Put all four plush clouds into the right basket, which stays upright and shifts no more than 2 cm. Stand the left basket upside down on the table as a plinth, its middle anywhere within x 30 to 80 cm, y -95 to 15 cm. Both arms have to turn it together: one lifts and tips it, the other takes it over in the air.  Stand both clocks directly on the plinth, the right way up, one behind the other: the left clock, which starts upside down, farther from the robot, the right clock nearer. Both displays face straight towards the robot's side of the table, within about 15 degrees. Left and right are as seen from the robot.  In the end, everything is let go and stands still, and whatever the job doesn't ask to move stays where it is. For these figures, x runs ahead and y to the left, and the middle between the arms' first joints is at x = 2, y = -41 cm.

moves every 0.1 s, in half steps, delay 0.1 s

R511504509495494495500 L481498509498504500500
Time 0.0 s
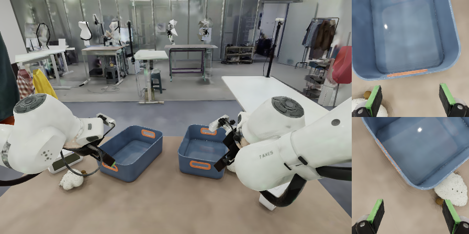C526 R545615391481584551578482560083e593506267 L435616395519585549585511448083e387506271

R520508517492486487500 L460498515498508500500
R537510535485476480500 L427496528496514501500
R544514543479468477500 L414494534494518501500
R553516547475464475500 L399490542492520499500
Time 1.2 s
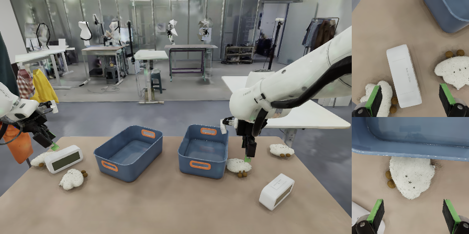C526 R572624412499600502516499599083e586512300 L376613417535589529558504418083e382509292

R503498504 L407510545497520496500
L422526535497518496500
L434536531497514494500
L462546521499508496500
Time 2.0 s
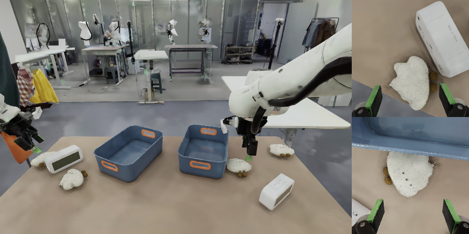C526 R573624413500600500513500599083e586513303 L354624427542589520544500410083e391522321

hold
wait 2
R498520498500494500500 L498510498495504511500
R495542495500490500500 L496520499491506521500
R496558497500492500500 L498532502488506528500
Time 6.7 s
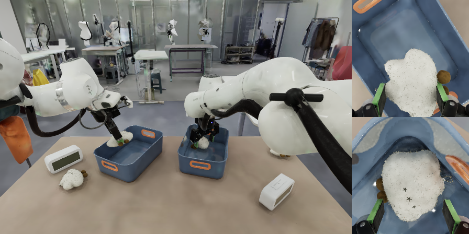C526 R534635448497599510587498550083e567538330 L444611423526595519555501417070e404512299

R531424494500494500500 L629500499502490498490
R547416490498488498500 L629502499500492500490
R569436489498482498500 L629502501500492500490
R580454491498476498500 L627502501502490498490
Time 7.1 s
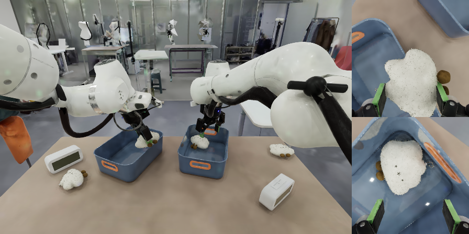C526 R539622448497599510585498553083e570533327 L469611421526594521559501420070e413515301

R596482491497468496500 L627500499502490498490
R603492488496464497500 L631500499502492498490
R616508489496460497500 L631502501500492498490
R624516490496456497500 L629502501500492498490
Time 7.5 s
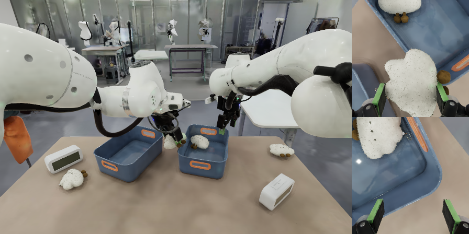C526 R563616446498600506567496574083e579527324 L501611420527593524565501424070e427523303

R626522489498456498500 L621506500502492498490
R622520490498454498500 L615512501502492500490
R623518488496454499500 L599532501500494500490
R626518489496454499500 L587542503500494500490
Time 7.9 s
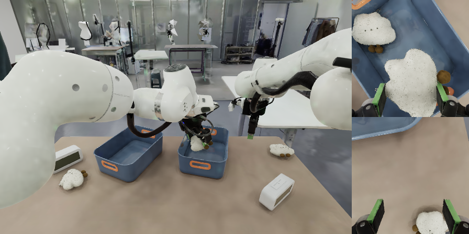C526 R591620444499600503538497592083e588526324 L526613419527593526569500427070e439533307

R616518493496458499500 L549574504
R606520494496462499500 L521596503
R574514498498470500500 L501588506
R554508499498478500500 L503562504
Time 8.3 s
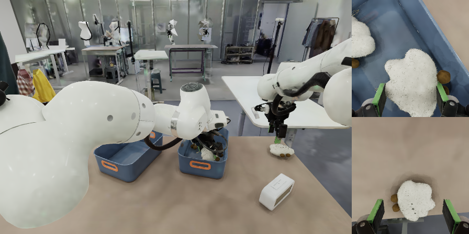C526 R615624442500600500509500600083e595527326 L535630419526593527570501429070e446543310

R520502499498490500500 L504522497500500498514
L502506498500500498513
R496500503 L500500502500500500513
L500500500500500500507
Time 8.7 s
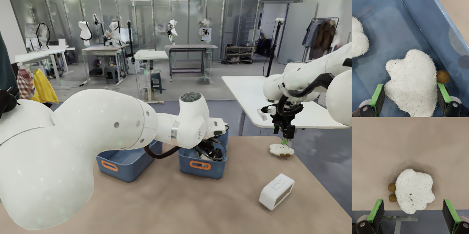C526 R620624442500600500503500600083e598528327 L536635419527592527570500429079e447546311

hold
hold
hold
hold
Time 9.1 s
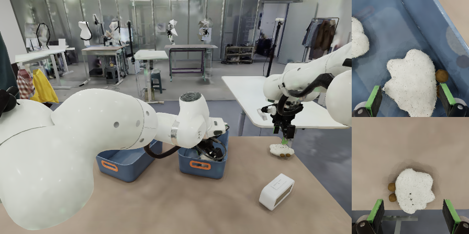C526 R620624442500600500503500600083e598528327 L536635419527592527570500429083e447546311

hold
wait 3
R498522502500504502500 L500476500
R497542504500510502500 L498450500
R499558506502508500500 L479418495496494501500
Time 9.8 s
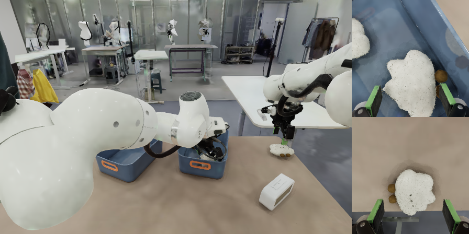C526 R620627442500600499505501600083e598529328 L536632420528592527570500429083e446544311

R497554504 L460408489492490501500
R498546500 L435424484490484501500
R498542500 L420446478490478501500
R500524500500502500460 L402472475488474500500
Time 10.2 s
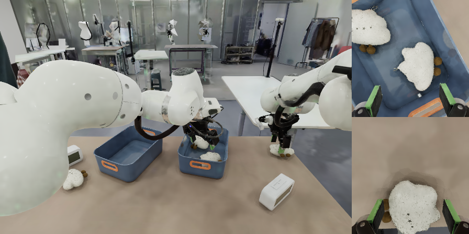C526 R620638442500600500507500600083e598532331 L526615418525593525577496437083e439534307

R498506500500502500460 L391480470486470500500
R498492500500500500460 L373490468484466500500
R498496498500500500460 L369496467484462500500
R500500498500500500460 L366500463484462500500
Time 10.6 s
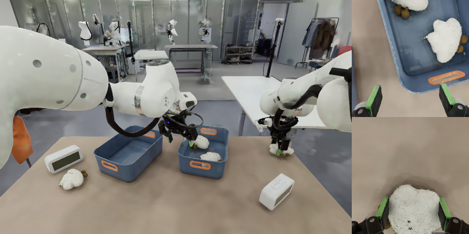C526 R620640443500600499508501600068e598533331 L502611413521596520590489458083e427522301

R500500498500500500460 L366500465486462502500
R500500498500500500460 L368498465486462504500
L368498465486462504500
L367498467486462504500
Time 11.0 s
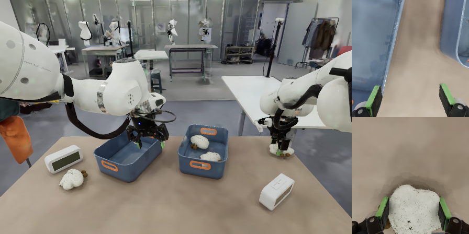C526 R620640442500600499507501600068e598533331 L474612406515598514598487489083e411513295

L366498465488462504500
L367498467488462504500
L369498467488462504500
L367498467489462506500
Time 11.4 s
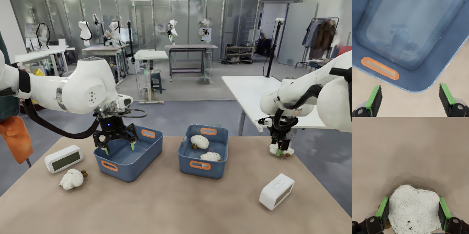C526 R620640442500600499507501600068e598533331 L445611400509599508597489520083e393508290

L369498467491462507500
L377504468491464507500
L383512471493466507500
L400530477493470507500
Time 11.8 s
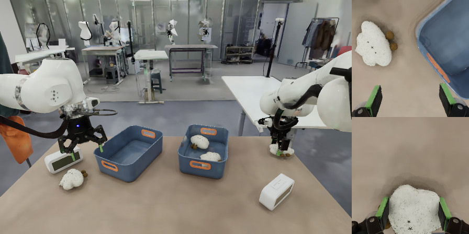C526 R620640442500600499507501600068e598533331 L418612394503600503588496547083e380508285

L415542479495474505500
L450552486496484503500
L477554497500494502500
L498534500
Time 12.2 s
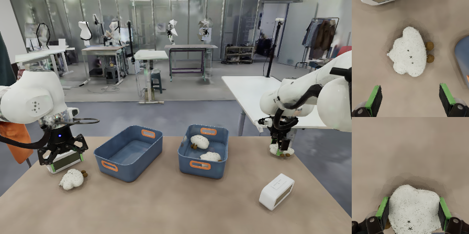C526 R620640442500600499507501600068e598533331 L402621390501600499579500561083e377508283

L500510502
L498492502
L496496499
L498498498
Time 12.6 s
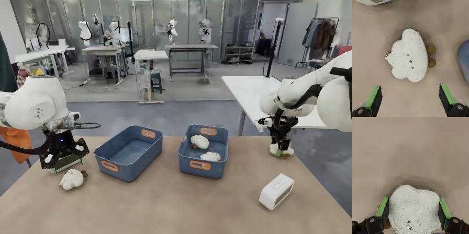C526 R620640442500600499507501600068e598533331 L403624390500600500579500561083e379508284

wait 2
R480488501500494500490 L498520500
R460478501500488500490 L496542503
R425460500500480500490 L497558504
R409450500500472500490 L501556504
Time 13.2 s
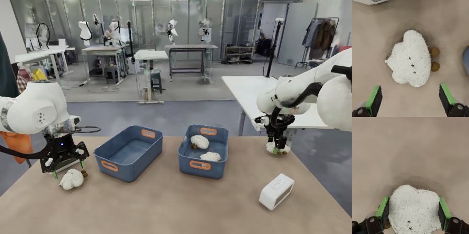C526 R615638443500600500503500600068e597532330 L402628390500600499579500561083e381508286

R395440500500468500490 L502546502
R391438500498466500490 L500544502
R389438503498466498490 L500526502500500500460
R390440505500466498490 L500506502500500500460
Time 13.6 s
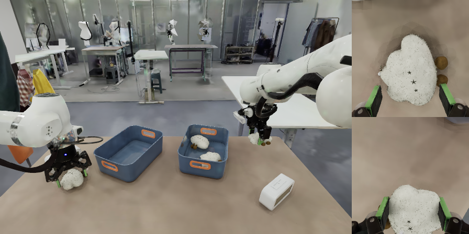C526 R590624443500600500475500597066e591527326 L402639390500600499579500561081e388508292

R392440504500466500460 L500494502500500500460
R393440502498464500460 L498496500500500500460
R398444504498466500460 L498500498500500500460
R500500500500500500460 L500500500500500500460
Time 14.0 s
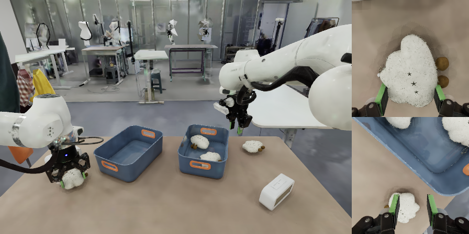C526 R565611443500600500450500586036e586527325 L402639391500600500579500561065e389509292

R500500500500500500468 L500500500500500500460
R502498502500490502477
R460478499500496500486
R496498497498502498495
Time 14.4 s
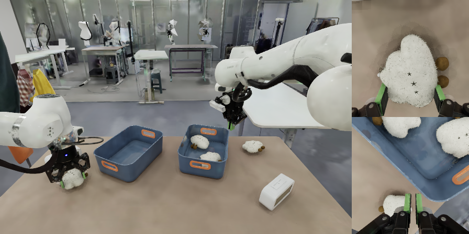C526 R562609443499600501446499584003e585527325 L402639390500600500579500561065e389509292

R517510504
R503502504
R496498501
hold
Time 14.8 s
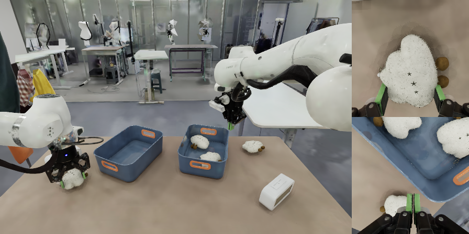C526 R562609443500600500447500585001e584527325 L402639390500600500579500561065e389509292

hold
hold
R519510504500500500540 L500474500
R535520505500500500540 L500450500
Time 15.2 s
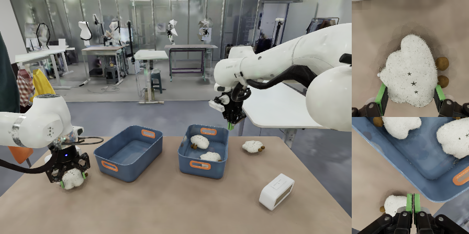C526 R563609443500600500447500585002e585527325 L402639391500600500579500561065e388508291

R564538510500502500540 L510414501
R578548512500502500540 L519402504
R584552513500500500540 L542410511502502500490
R582548513500500500540 L556426513
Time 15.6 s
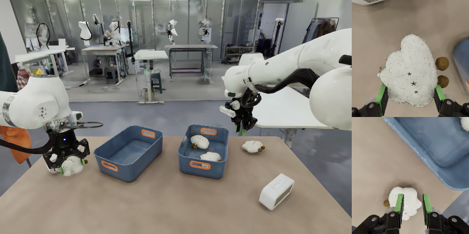C526 R575616445500600499448501585028e588528326 L405624391501600500579499561065e381508285

R562536510500500498540 L577448516502502498490
R543526508500500500538 L590456522504502497490
R517512504500500500530 L607476530506502497490
R504504503500500500522 L617490533503502496490
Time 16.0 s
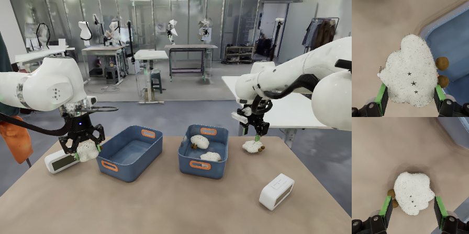C526 R589624447501600499448501586065e592530329 L423610396503600504581495559065e384508286

R498500502500500500513 L626496538505504495490
R498500502500500500505 L624494540505504495490
L626492536505504495490
L626492536505502495490
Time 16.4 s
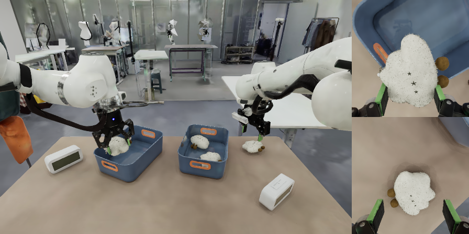C526 R589624447501600499448501586083e592530329 L447609402507599508582490556065e397509292

L626494538505502495490
L628494537505504495490
L626492540505504495490
L626492538505504495490
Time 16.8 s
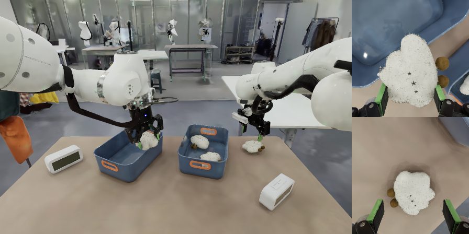C526 R590624447501600499449501586083e592530329 L478608411511599513583484553065e414516300

L626492536506502497490
L624494538506502497490
L622500536505504495490
L614504535503504496490
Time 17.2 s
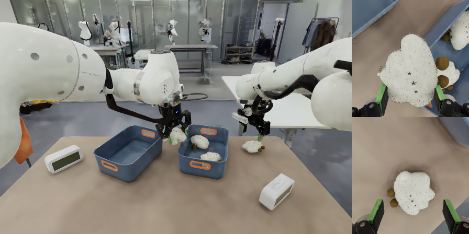C526 R590624447501600499449501586083e592530329 L505607418515597517584478549065e429526307

L595522532504502497490
L586534527504502497490
L550570515
L519592510
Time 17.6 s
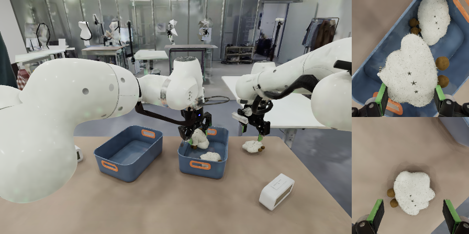C526 R590624447501600499449501586083e592530329 L525613423517596520585475547064e439540315

L499584504
L502562502
L502524500500500500518
L500504500500500500518
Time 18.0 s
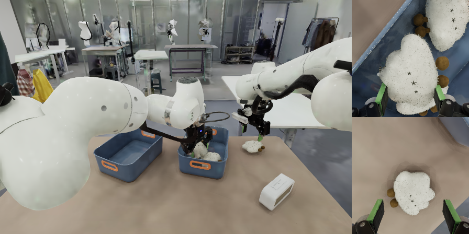C526 R590624447501600499449501586083e592530329 L526628424518596520585475547064e442545317

L500494500500500500518
L498498500500500500513
L498502500500500500505
hold
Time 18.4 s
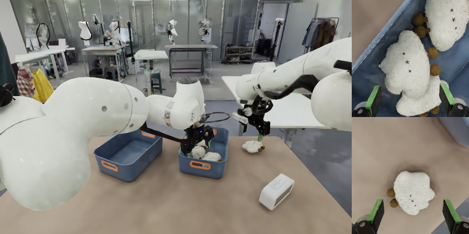C526 R590624447501600499449501586083e592530329 L526629424518596520585475547083e442545317

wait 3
R502510500500490500500 L498476500
R504520501500478500500 L498450500
R508534503500474500500 L480422501500504502500
R510542503500472500500 L464414503503508504500
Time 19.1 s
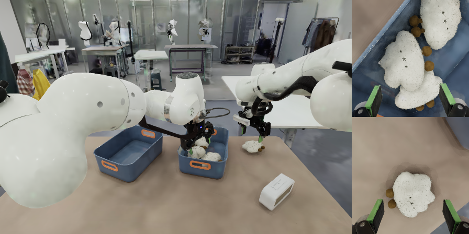C526 R590626447501600499442502581083e592531330 L526624424519596521585474546083e441544317

R506544501502484500500 L441428508504514503463
R502542502502494500500 L424448508504520503463
R498538500 L405474513506524503465
R500536500 L395482516510526503474
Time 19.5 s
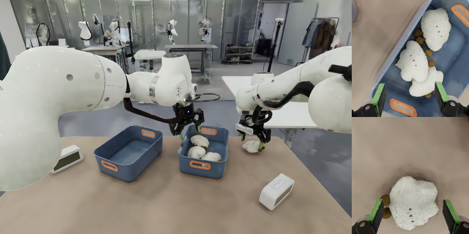C526 R591636447501600499432502573083e593534332 L512607426519596522591475534067e433533313

R500520500500500500460 L383496514513530504483
R502504500500500500460 L375502513513532506491
R500494500502500500460 L371506515513532506500
R500498498500500500460 L371506517513534506500
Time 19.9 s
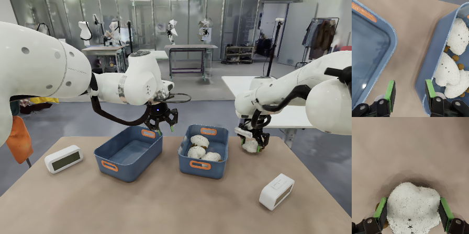C526 R591640447501600499432502573070e593535334 L487606430520594526597477510045e420522309

R500500498500500500460 L373504517513534506500
R500500498500500500460 L373504517513534504500
R500500500500500500460 L375504517513532504500
L375506517515532506500
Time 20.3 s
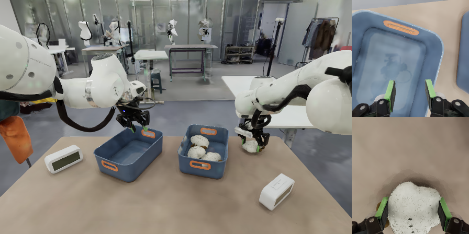C526 R591640447501600499432502573068e593535333 L458607435522593530597482483045e408516306

L383504516513530506500
L393504512513528506500
L421500511509522505500
L444502507506516503500
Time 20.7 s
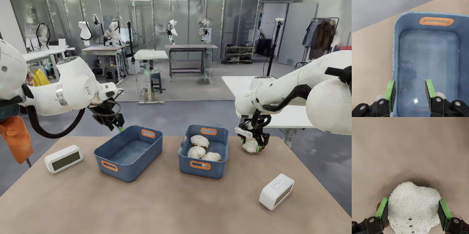C526 R591640447501600499432502573068e593535333 L433608438524591534592491461045e400514304

L480500505502508502500
hold
L506500499
hold
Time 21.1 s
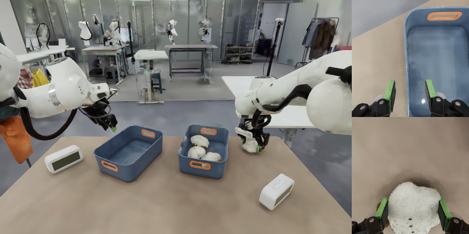C526 R591640447501600499432502573068e593535333 L428608439525591534589492456045e399513304

hold
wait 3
R500476500 L498522500
R500454500 L498544500
R489418495 L498562500502500500479
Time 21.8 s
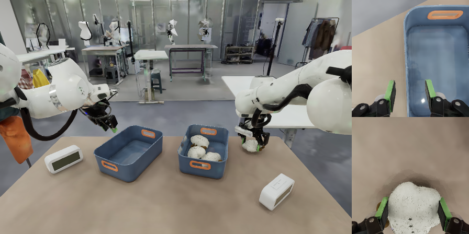C526 R591637448501600499432502573068e593534333 L428610439524591534590492456045e399514305

R481404494 L502562502502500498479
R461408493 L500554500502500498481
R449422493 L500546502502500500490
R428442491 L502524500502500500475
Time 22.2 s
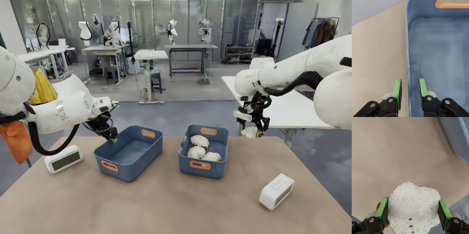C526 R585618447501600499432501573068e592530329 L428623439524591534590492457025e402516310

R418448493 L502504500502500498476
R402464489500498500490 L500494500502500498479
R391476488 L500498498500502500488
R390492488
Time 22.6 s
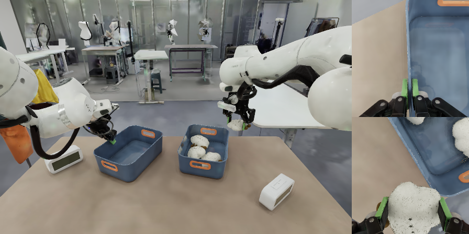C526 R566608445501600499431501572068e586529327 L428625439525590535590492457004e402517311

R394498490
R410520494500498500490
R425536494
R460568499
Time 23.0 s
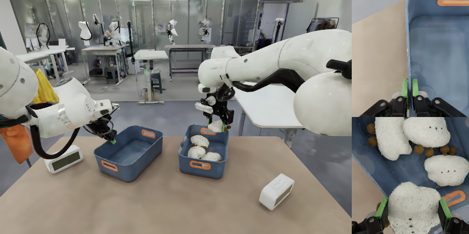C526 R545610443501600499430501572068e580531328 L428625439525591535590492456004e402517311

R486590502
R504582501
R502558502
R498518498502500500515
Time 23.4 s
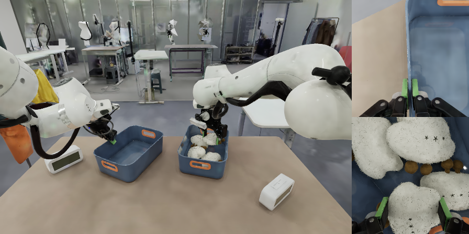C526 R541627443501600499430502572068e578534331 L428625439525591535590492456004e402517311

R498504498500500500515
R498498500500500500515
R500498500500500500509
hold
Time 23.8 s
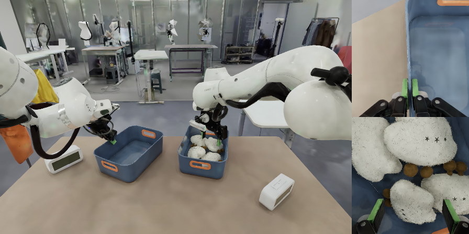C526 R541628443501600499430501572082e578535331 L428625439525591534589492456004e402517311

hold
R502478498
R501456496500502500500
R514430486500518500500
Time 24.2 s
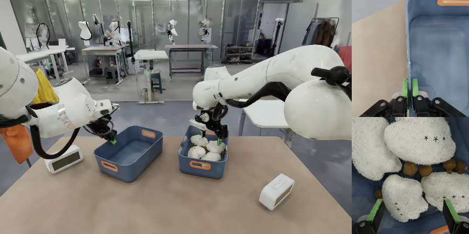C526 R541626443501600499431501572083e578534330 L428625439525591534589492456004e402517311

R525424476500532500500
R540434466500542500500
R543444460500550500500
R549454455500556500500
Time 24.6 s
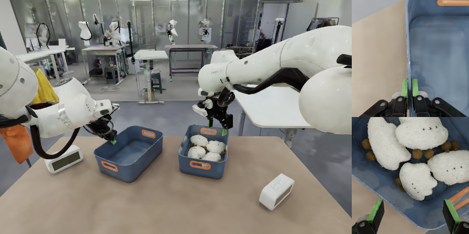C526 R548611438501600499453501588083e580526323 L428625439525591534589492456004e402517311

R551456455500562500500
R554460450500566502500
R556464450500568502500
R558466448500568500500
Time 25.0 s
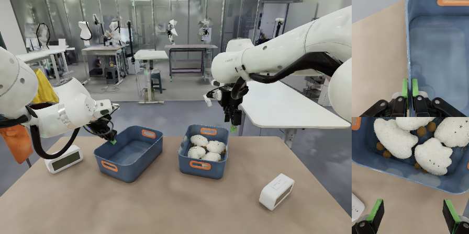C526 R559601429500600499500501600083e584518313 L428625439525591534589492456004e402517311

R558466448500570500500
R558466448500570500500
R560466448500570502500
R560466448500570502500
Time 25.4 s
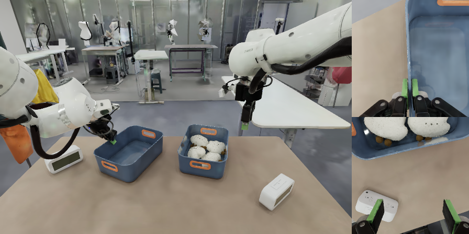C526 R572593418500600499552501585083e588512301 L428625439525591534589492456004e402517311

R560468448500570500500
R552470451500564500500
R547472457500558500500
R536480467500544500500
